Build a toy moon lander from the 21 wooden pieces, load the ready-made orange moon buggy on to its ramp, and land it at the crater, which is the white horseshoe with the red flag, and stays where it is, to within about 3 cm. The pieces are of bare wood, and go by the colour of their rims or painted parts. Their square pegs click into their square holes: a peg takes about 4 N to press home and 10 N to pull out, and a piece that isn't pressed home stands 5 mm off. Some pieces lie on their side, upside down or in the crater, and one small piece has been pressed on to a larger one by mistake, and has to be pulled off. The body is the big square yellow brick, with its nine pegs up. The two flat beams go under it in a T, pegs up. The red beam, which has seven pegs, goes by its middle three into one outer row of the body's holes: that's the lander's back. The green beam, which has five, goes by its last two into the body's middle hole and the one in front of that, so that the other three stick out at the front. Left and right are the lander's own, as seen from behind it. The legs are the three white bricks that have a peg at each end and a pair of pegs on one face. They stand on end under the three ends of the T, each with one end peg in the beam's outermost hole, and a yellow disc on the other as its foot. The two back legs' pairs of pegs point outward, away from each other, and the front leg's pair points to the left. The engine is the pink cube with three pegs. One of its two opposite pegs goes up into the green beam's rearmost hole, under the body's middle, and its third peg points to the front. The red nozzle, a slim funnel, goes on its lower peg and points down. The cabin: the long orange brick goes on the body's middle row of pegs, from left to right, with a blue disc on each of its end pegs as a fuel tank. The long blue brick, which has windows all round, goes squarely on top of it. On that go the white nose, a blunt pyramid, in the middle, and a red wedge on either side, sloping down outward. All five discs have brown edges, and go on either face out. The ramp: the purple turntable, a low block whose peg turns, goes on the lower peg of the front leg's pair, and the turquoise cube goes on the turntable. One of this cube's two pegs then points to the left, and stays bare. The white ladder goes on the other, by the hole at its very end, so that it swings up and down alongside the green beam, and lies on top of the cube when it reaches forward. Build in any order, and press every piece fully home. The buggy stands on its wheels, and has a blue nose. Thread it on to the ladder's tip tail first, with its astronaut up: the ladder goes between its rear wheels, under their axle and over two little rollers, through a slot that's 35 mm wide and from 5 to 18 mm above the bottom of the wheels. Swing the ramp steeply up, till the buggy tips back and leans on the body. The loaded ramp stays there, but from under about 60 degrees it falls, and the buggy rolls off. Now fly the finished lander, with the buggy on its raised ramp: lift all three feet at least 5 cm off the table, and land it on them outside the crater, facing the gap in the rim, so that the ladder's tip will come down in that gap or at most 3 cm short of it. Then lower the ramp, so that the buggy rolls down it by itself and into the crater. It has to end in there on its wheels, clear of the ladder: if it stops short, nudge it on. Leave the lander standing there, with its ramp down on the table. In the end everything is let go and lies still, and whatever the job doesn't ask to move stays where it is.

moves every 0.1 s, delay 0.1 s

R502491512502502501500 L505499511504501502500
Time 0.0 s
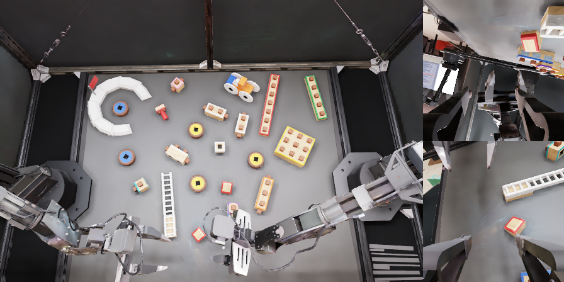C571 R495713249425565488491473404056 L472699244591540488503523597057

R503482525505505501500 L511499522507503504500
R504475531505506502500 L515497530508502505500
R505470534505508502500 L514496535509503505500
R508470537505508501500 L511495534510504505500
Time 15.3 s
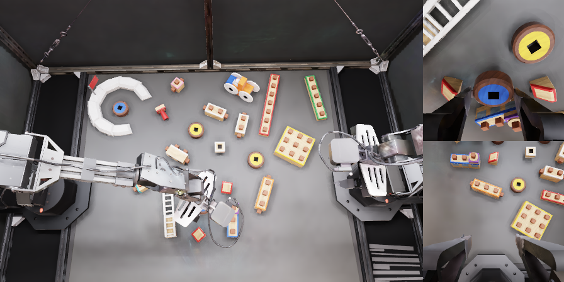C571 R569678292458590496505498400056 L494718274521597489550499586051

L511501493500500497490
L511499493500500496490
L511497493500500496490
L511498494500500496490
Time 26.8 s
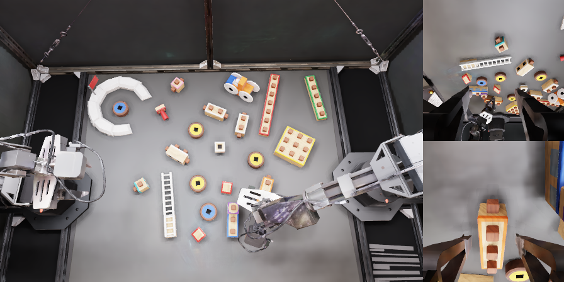C571 R535729286509597523595498470056 L428671285543590502497499600055

R503503504500500500500 L502501502
R504500504 L502500502
R503498504 L502501502
R502497503 L502501502
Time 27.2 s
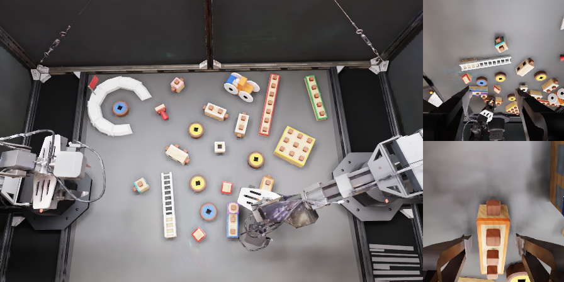C571 R536731287509597523595498470056 L428671285543590502497499600055

R503497501 L502501502
R502497502 L502501502
R503497502 L502501502
R502497501 L502501502
R502496501 L502501502
R502496502 L501502502
R502496502 L501501502
R502496502 L502501502
R503496501 L501502502
R501496501 L502502502
R502496502 L502502502
R502496502 L502501502
R502496503 L501502502
R502496502 L502501502
R502495502 L502501502
R502495501 L502502502
R503497502 L502501502
R502496502 L502501503
R502495502 L502501502
R502496502 L502502503
R501496501500500500460 L502502502
R502496502500500500460 L502501503
R501496501500500500460 L502502503
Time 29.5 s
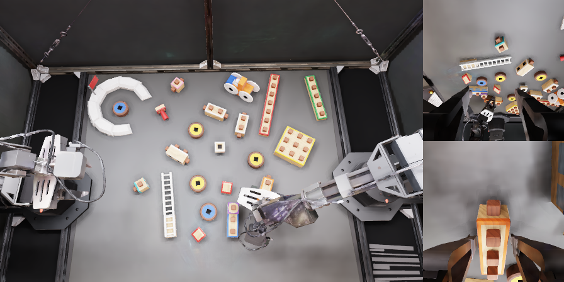C571 R536731287510597523595497470037 L428671285543590502497500600055

R501495501500500500470 L502501502
R502495501500500500470 L502501502
R501495502500500500470 L502502503
R501495502 L502502502
R501495502 L501501502
R502496502 L502501502
R502496501 L502501503
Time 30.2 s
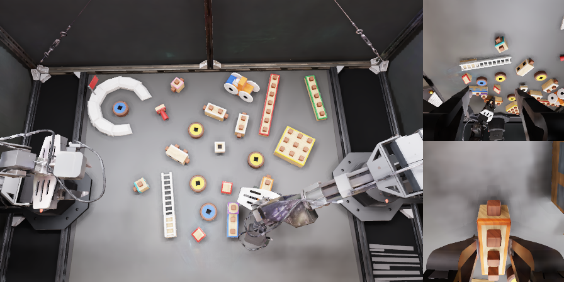C571 R536731287510597523595497470031 L428671285543590502497500600055

R501496502 L501501502
R501496501 L502501502
R500496501 L502501502
R500496500 L502501502
R500496501 L502502502
R500495501 L502501502
R500496501 L502501502
R500496501 L502501502
R501496500 L502501502
R501496501 L502501503
R500496501 L501502502
R500496501 L502502502
R500496500 L502501502
R498481499499500502490 L502501502
R495467498499500503490 L502502502
R488458500499502507490 L502502502
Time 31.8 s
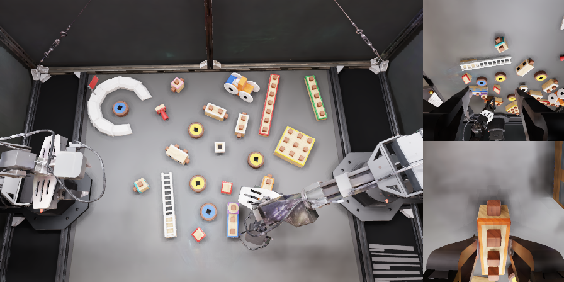C571 R537730287511597523595496469031 L428671285543590502497500600055

R483457502500503509490 L502502502
R476464505500506513490 L501501502
R469469505499507517490 L502501502
R465475506498509520490 L502501502
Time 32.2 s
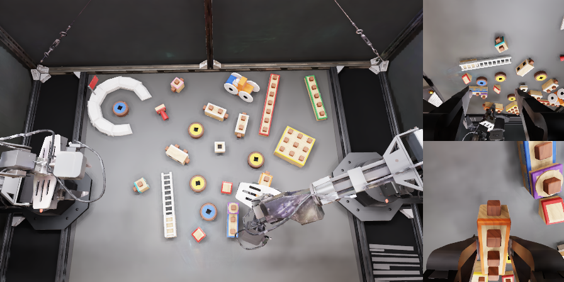C571 R531719288503598522594505466031 L428671285543590502497500600055

R460475506498509522490 L502501503
R458475507498509523490 L502502502
R457474506497509523490 L502502502
R457471505496509524490 L502501502
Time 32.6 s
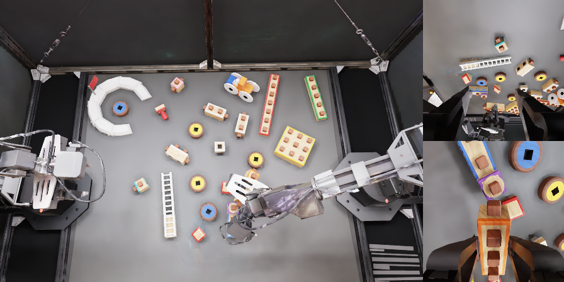C571 R519714289484597519587523456031 L428671285543590502497500600055

R457468506496509524490 L502501502
R458466506496508524490 L502501502
R458464506496507524490 L502502502
R459462506495507524490 L502502502
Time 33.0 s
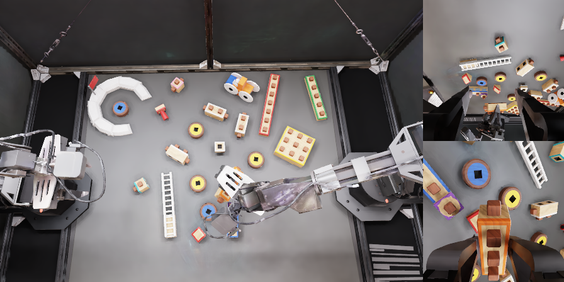C571 R505707290463591517574540446031 L428671285543590502497500600055

R460458506494507525490 L502501502
R461456506493507525490 L502501502
R462452506493506525490 L502501502
R464450506493506525490 L502501502
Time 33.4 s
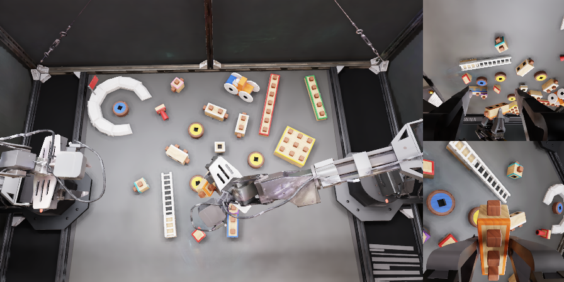C571 R494699291446583515560550438031 L428671285543590502497500600055

R465448504492505525490 L502501502
R467445504492504525490 L502501502
R469442504491504525490 L502501502
R471440504491503525490 L502501502
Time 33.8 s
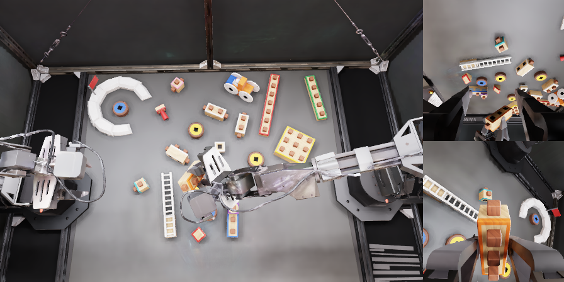C571 R481686292426567511541556428031 L428671285543590502497500600055

R473438503490502525490 L502501502
R475435501490501525490 L502501502
R478433502490501525490 L502501502
R481431500490499525490 L502501502
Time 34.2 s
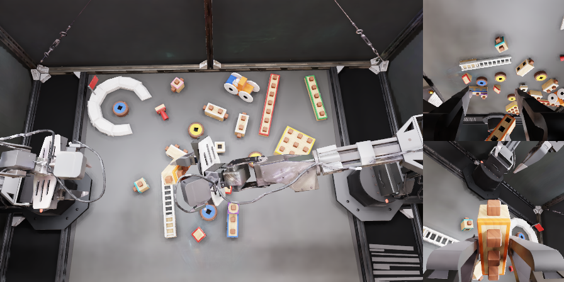C571 R471672293413549506525555420031 L428671285543590502497500600055

R484429500490498525490 L502501503
R487427500489498525490 L502502502
R490426498489497525490 L502501502
R493426497489495525490 L502501502
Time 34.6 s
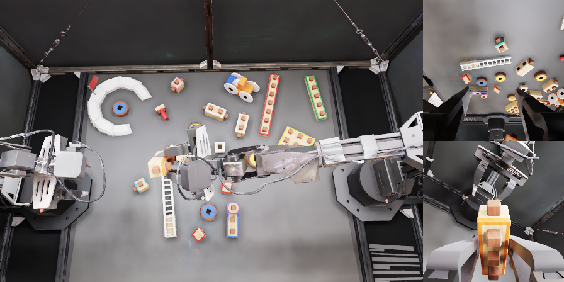C571 R465655292404528499515548414031 L428671285543590502497500600055

R496425495489494524490 L502501502
R500426495490493523490 L502501502
R502429494491492522490 L502501502
R502445493494490518490 L502501502
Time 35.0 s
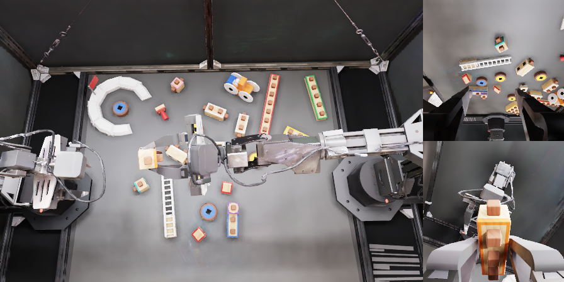C571 R461637291401505491511538408031 L428671285543590502497500600055

R500462492495489515490 L501502502
R499486490499488510490 L502501502
R497510488501487505490 L502501502
R499525488502487500490 L502501503
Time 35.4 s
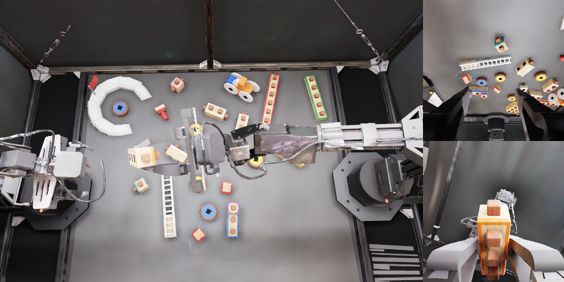C571 R460630287403492478518536408031 L428671285543590502497500600055

R500534490502488497490 L502501502
R502529490502489497490 L501502502
R504529490501489497490 L502502502
R506532488500489496490 L502500502
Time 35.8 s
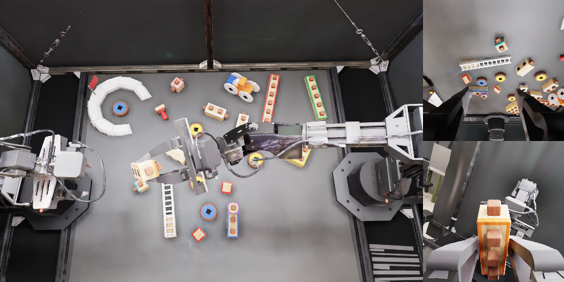C571 R459643283407496464532538413031 L428671285543590502497500600055

R507532490501489496490 L502501502
R509533490500489495490 L502501502
R511533489499488494490 L502501502
R512532490499489494490 L502501502
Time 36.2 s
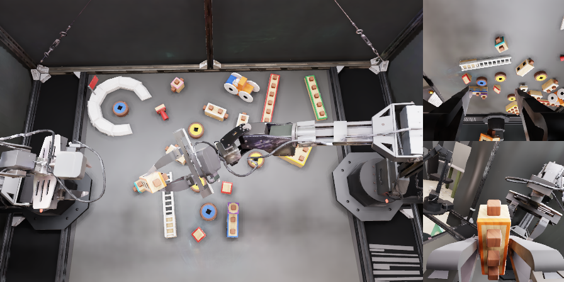C571 R461658279413504452546538420031 L428671285543590502497500600055

R514532490499489493490 L502501502
R516533489498489493490 L501502502
R517530490497489493490 L502501503
R520530490497489492490 L502501502
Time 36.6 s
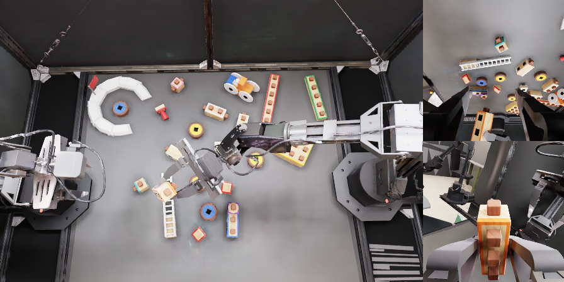C571 R466672275421512440560533427031 L428671285543590502497500600055

R522530490496489492490 L502502502
R521530491497489492490 L501501503
R523527490496489492490 L502502502
R525527490495489491490 L501502502
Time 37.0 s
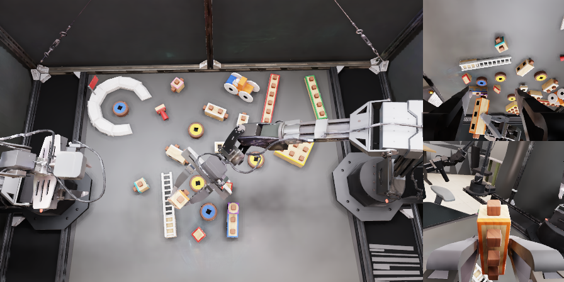C571 R473685272431518430572524435031 L428671285543590502497500600055

R525524491495490491490 L502501503
R526523491495490491490 L502501502
R526521492495491491490 L502501502
R524517494496492492490 L502501502
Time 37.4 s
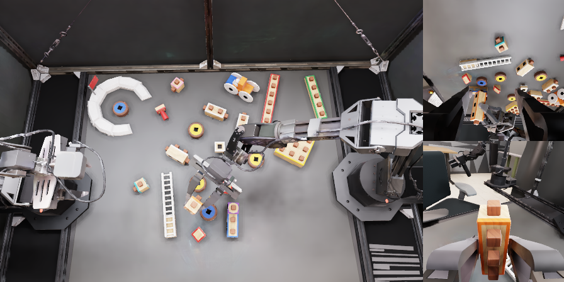C571 R482696269443523421582513445031 L428671285543590502497500600055

R518511494497494494490 L502501502
R513510496497496496490 L502501502
R510509496497497498490 L502500502
R507507498497498499490 L502501502
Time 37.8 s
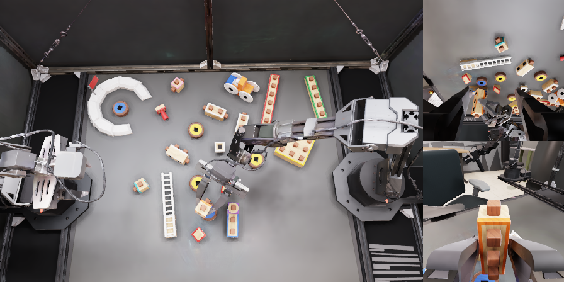C571 R489703267451525416587505451031 L428671285543590502497500600055

R506505499 L502501502
R505503500499499499490 L502501502
R503501500 L502501502
R503501499499499500490 L502501502
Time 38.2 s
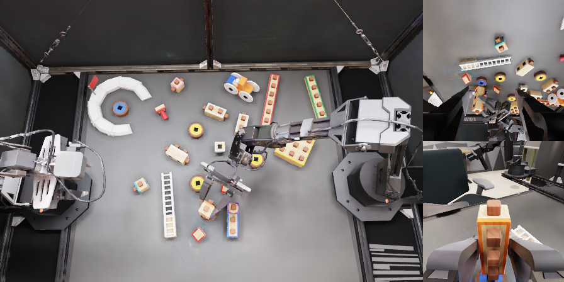C571 R491707267453525415588502452031 L428671285543590502497500600055

R503501499 L502501501
R504501498499499500490 L501501502
R503499499 L502501502
R501495500 L502501502
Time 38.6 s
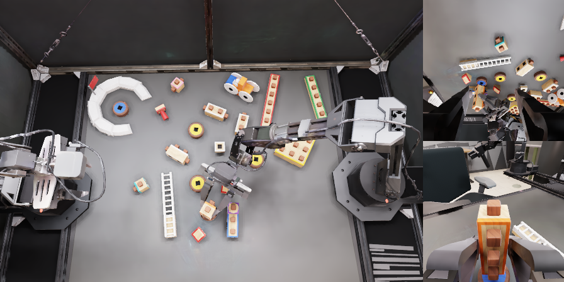C571 R492709266455525415588501453031 L428671285543590502497500600055

R501494500 L502501502
R500494500 L502501501
R501494499 L501501502
R500495501 L502501502
R501495500 L502502502
R500493500 L502501501
R501493499 L502501502
R500493500 L501502502
R501493499 L502501502
R500493500 L502501502
R501493499 L501501502
R501494500 L502501501
R501494499 L502501501
R499494501498501501490 L502501501
R499497504498502501490 L502501502
R498495505498503502490 L502502501
R498495504498503501490 L502502501
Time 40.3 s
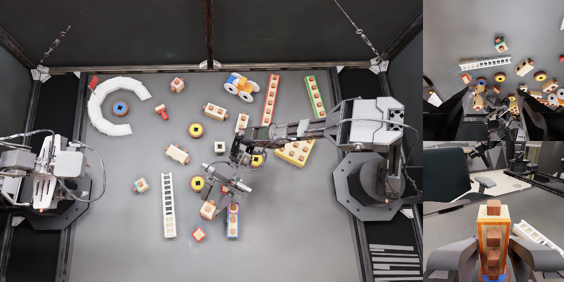C571 R492710267454525415588500453031 L428671285543590502497500600055

R499495503498502501490 L502501502
R499493502 L502502502
R499493501 L502500502
R500493500 L502501502
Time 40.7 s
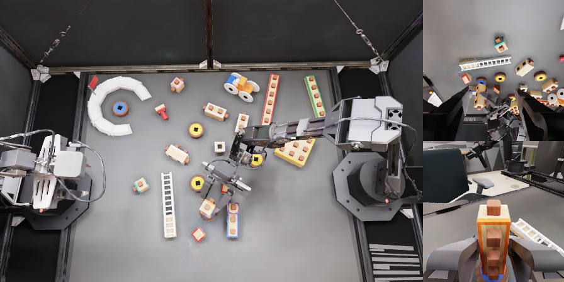C571 R491711268453524415587500451031 L428671285543590502497500600055

R499493501 L502501502
R499492500 L501502502
R500493500 L502501502
R500493500 L502501502
R501493500 L502502502
R499493500 L502501502
R500493500 L502501502
R499493500 L502501501
R499493499 L502501502
R500493500 L501501501
R500493500 L502501502
R499492500 L502502501
R500494500 L502501502
R500493500 L502501502
R500492500 L502501501
R501494500 L502502501
R500493500 L501501502
R500493500 L501501501
R500494500 L501502502
R500492501 L501502502
R500493500 L502501501
R500494498 L502501501
R500494496 L502501502
R500497496 L502501501
R500497498 L502501502
R500499497 L502501501
R500499497 L502502502
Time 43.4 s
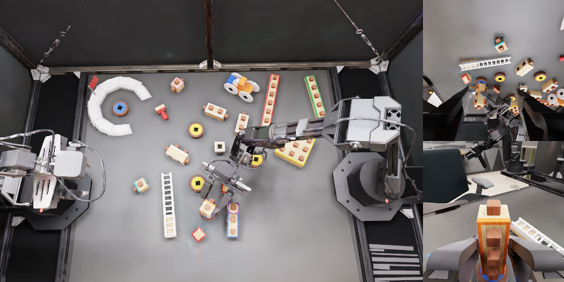C571 R491712268452523415587500451031 L428671285543590502497500600055

R500498498 L502501501
R501498497 L502501501
R501497497 L502501501
R501499498 L502501501
